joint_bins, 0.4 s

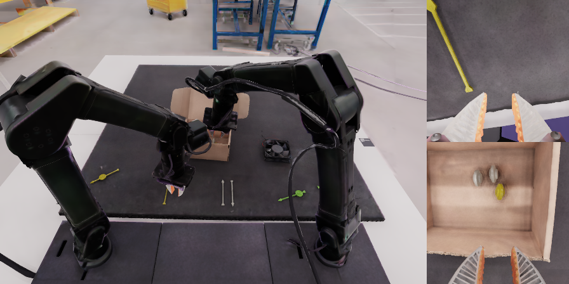R joints 45 114 89 -50 6 45, 350 -15 121, 27 8 -96, -9 -99 -11, 22. L joints -46 93 49 -49 -1 -30, 170 110 56, -4 5 -100, -30 -95 -3, 19. Camera -220 2 629, 72 0 -69, 0 -100 0

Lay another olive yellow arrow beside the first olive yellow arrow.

134 97 83 160 116 138 63 170 103 107 125 128 193 58
